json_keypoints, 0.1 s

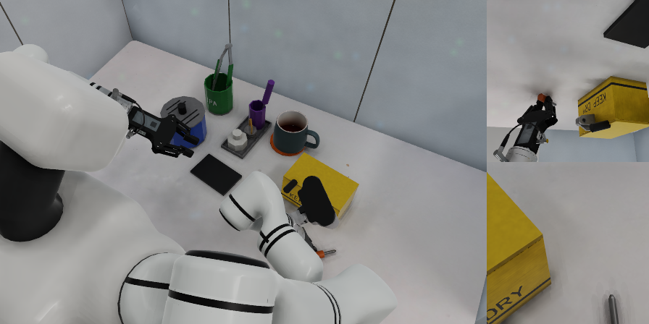R 315 -250 15, 33 -34 -88, -71 -70 0, 16. L 318 57 199, 24 -88 -41, 97 26 0, 27. Camera -61 -293 835, 51 30 -81, 51 -86 0
{"right": {"points": [274.7, -209.5, 120.4, 327.5, -237.4, 14.8, 302.2, -262.4, 14.7]}, "left": {"points": [289.3, 162.5, 248.1, 340.4, 62.7, 199.3, 295.0, 50.6, 199.1]}}

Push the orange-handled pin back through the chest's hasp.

{"right": {"points": [273.6, -209.2, 135.3, 320.9, -242.4, 29.6, 306.7, -256.5, 29.6]}, "left": {"points": [289.5, 162.6, 248.3, 340.2, 62.7, 199.5, 295.8, 50.8, 199.3]}}
